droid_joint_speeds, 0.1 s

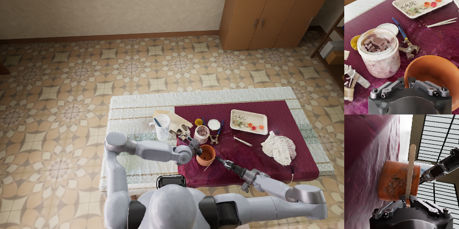R joints -72 -5 -20 100 -48 8 59, 350 -303 72, 63 77 -11, -8 19 98, 8. L joints -25 -78 73 -107 -118 23 -53, 427 -214 72, 43 -49 -76, -76 -65 -1, 9. Camera -97 5 1281, 55 -3 -83, -7 -100 0

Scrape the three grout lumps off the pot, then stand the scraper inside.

[-0.04, 0.09, -0.05, 0.02, 0.09, -0.19, 0.03, 1.00, 0.00, 0.00, 0.00, 0.00, 0.00, 0.00, 0.00, 1.00]
